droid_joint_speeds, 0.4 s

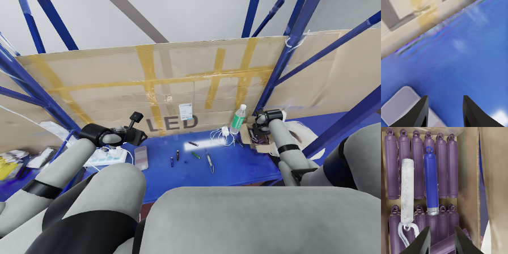R joints -9 20 4 -94 8 74 3, 564 -367 87, 40 -28 -87, -8 -96 27, 19. L joints 29 69 34 -137 58 53 -14, 460 307 175, 58 -28 -77, -42 -91 1, 27. Torso joints 696. Base. Camera 66 62 652, 70 1 -72, 0 -100 -1

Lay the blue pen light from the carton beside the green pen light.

[0.00, -0.03, 0.01, 0.00, -0.06, 0.00, -0.06, 0.79, 0.00, 0.00, 0.00, 0.00, 0.00, 0.00, 0.00, 0.71, 0.000, 0.000, 0.000, 0.000]
